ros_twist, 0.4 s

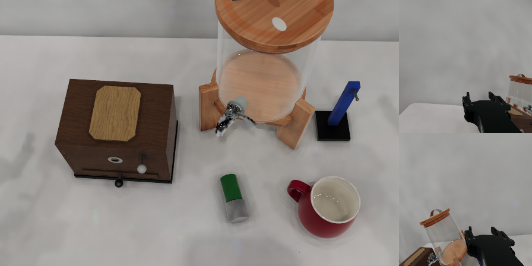R 450 -339 226, 92 38 -8, 32 -85 -42, 62. L 416 329 195, 93 -35 11, -36 -90 25, 62. Camera 111 6 768, 44 -2 -90, -4 -100 0

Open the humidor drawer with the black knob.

right_twist: {linear: {x: -0.035, y: 0.066, z: -0.012}, angular: {x: -0.27, y: 0.31, z: 0.11}}
right_gripper: {position: 0.062}
left_twist: {linear: {x: -0.024, y: -0.028, z: -0.016}, angular: {x: 0.16, y: 0.43, z: -0.05}}
left_gripper: {position: 0.062}
